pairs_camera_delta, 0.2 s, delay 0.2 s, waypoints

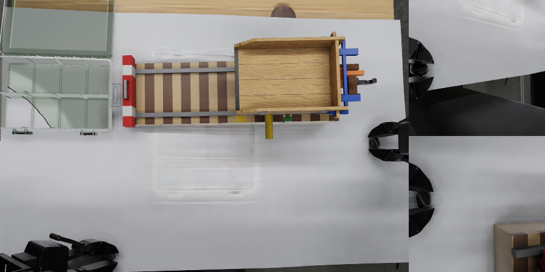R 348 14 718, -35 7 93, -1 -100 7, 22. L -175 222 654, 63 10 77, -7 99 -7, 17. Camera 699, 9 -7 -99

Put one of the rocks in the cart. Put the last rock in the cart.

R: position x=-5 y=-13 z=-50 rotation rx=+0.5 ry=+0.6 rz=+0.0 grip=-22 | L: position x=+24 y=-32 z=-36 rotation rx=+0.5 ry=+0.6 rz=+0.1 grip=-17
